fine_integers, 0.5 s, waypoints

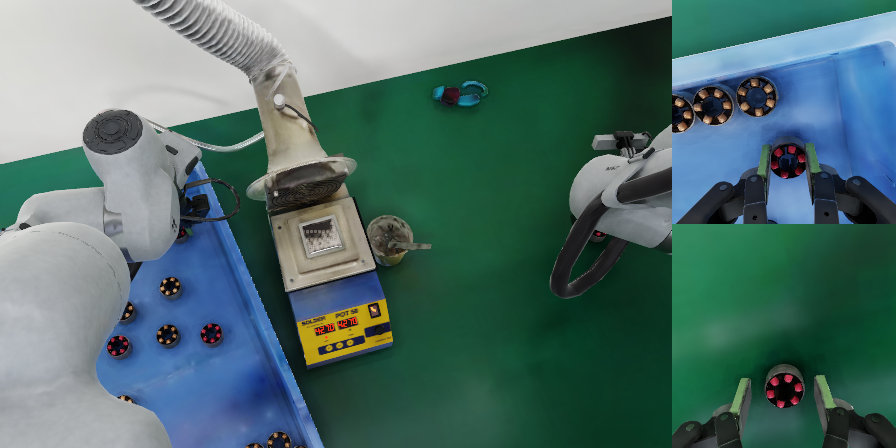R 544 -535 21, 17 -3 -99, -20 -98 0, 60. L 738 162 30, 18 -1 -98, 0 -100 1, 34. Camera 184 39 893, 49 -14 -86, -28 -96 0
54438,-53533,2140,31009,-3079,2670,6028,73838,16221,2981,31167,-43,2877,3369

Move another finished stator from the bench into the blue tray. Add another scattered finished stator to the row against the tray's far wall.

54435,-53509,2161,31009,-3078,2667,6007,74177,16145,1875,31277,177,2682,41
